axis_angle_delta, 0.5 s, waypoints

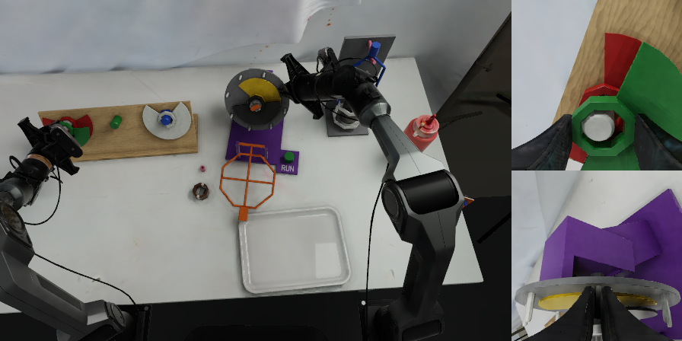R 525 -85 184, 49 51 -70, -49 -50 -71, 5. L 457 478 118, 89 4 -46, -40 -41 -82, 42. Camera -5 -8 871, 42 0 -91, -2 -100 -1

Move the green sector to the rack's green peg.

right position: -0.1 0.2 0.1; rotation: 0.35 0.71 0.61 0.6; gripper: 0.0
left position: -3.6 -3.4 2.9; rotation: 0.57 0.65 0.51 0.5; gripper: 3.0
